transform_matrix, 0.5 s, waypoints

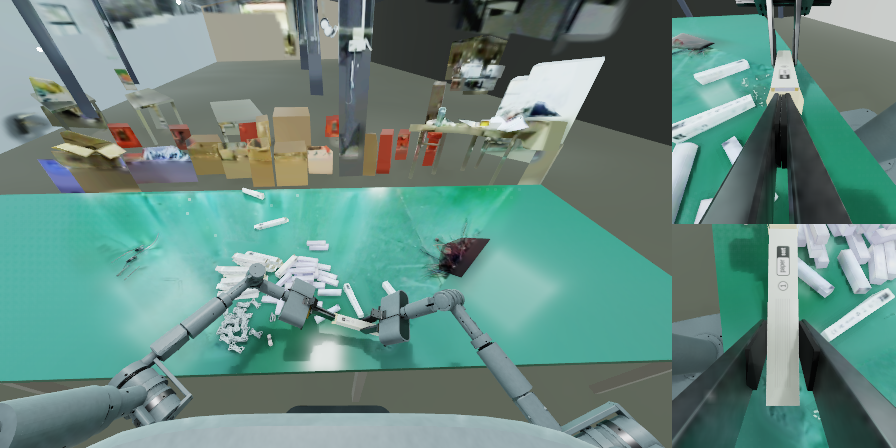R 422 -100 94, 13 60 -79, 98 -21 0, 29. L 452 25 105, -19 -87 -46, -98 21 0, 0. Base. Camera 71 1 880, 76 0 -65, 0 -100 -1
right matrix: 0.166 0.977 0.134 0.422 0.768 -0.213 0.604 -0.100 0.618 0.002 -0.786 0.094; gripper: 0.029
left matrix: -0.092 -0.978 -0.187 0.452 -0.451 0.208 -0.868 0.025 0.888 0.004 -0.460 0.105; gripper: 0.000
base: 0.000 0.000 0.000

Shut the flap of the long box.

right matrix: 0.169 0.977 0.131 0.419 0.770 -0.214 0.601 -0.102 0.615 -0.001 -0.789 0.091; gripper: 0.026
left matrix: -0.086 -0.980 -0.179 0.448 -0.452 0.198 -0.870 0.022 0.888 0.006 -0.460 0.099
